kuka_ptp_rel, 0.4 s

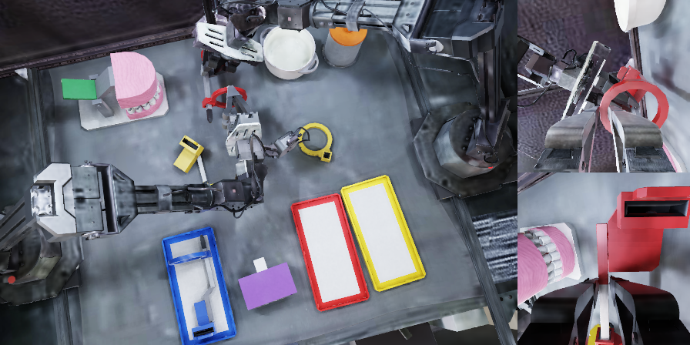R joints -38 29 -4 34 38 40, 288 34 71, 2 59 -80, -16 -79 -59, 9. L joints -1 42 2 90 85 -33, 205 -6 116, 99 -9 -5, -3 19 -98, 8. Camera -159 20 887, 24 -5 -97, -23 -97 -1

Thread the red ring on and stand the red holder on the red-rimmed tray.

R: GRIP(0.0)
L: PTP_REL {A1 -0.04, A2 -0.03, A3 0.18, A4 0.03, A5 -0.04, A6 -0.03}
L: GRIP(21.1)
